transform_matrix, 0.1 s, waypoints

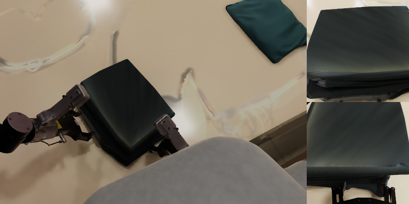R 246 -83 39, 69 17 -71, 22 -98 -1, 70. L 386 111 70, 6 -50 -86, -99 -14 1, 71. Camera 107 14 908, 28 -14 -95, -46 -89 0
right matrix: 0.691 0.222 0.688 0.246 0.146 -0.975 0.167 -0.083 0.708 -0.015 -0.707 0.039; gripper: 0.070
left matrix: 0.126 -0.990 0.062 0.386 -0.852 -0.140 -0.504 0.111 0.508 0.010 -0.861 0.070; gripper: 0.071

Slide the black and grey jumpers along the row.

right matrix: 0.697 0.243 0.674 0.236 0.170 -0.970 0.174 -0.090 0.696 -0.007 -0.718 0.023
left matrix: 0.129 -0.989 0.073 0.393 -0.860 -0.148 -0.489 0.102 0.494 0.000 -0.869 0.070
